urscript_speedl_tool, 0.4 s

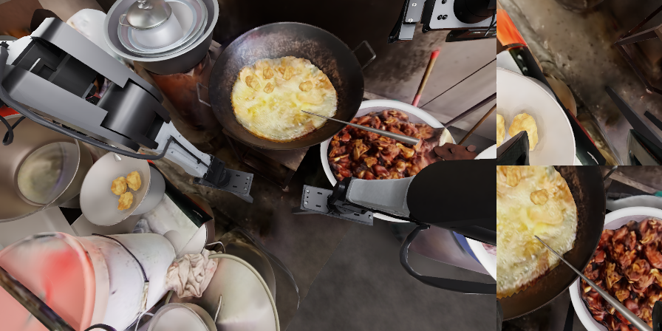R 300 256 326, 6 87 50, 99 0 -13, 98. L -455 369 255, -8 97 24, 94 0 33, 65. Camera 798, -12 95 30, 99 12 0

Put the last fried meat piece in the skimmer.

halt
